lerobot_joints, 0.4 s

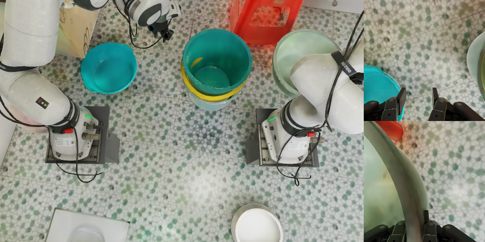R joints -49 44 -6 -127 51 147 -78, 274 -746 312, 17 36 -92, -38 -83 -40, 21. L joints -35 43 0 -119 8 160 -14, 462 105 351, 2 5 -100, -48 -87 -6, 45. Camera -274 -15 1457, 27 1 -96, 1 -100 0
{"right_j1.pos": -49.0, "right_j2.pos": 43.5, "right_j3.pos": -5.8, "right_j4.pos": -126.8, "right_j5.pos": 50.8, "right_j6.pos": 147.4, "right_j7.pos": -78.2, "right_grip.pos": 24, "left_j1.pos": -35.1, "left_j2.pos": 42.7, "left_j3.pos": 0.4, "left_j4.pos": -118.5, "left_j5.pos": 8.2, "left_j6.pos": 160.1, "left_j7.pos": -14.1, "left_grip.pos": 50}

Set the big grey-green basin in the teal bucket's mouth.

{"right_j1.pos": -41.3, "right_j2.pos": 23.5, "right_j3.pos": -10.3, "right_j4.pos": -138.6, "right_j5.pos": 40.4, "right_j6.pos": 141.0, "right_j7.pos": -68.0, "right_grip.pos": 0, "left_j1.pos": -52.7, "left_j2.pos": 57.2, "left_j3.pos": 16.1, "left_j4.pos": -118.6, "left_j5.pos": 9.2, "left_j6.pos": 167.0, "left_j7.pos": -35.1, "left_grip.pos": 51}
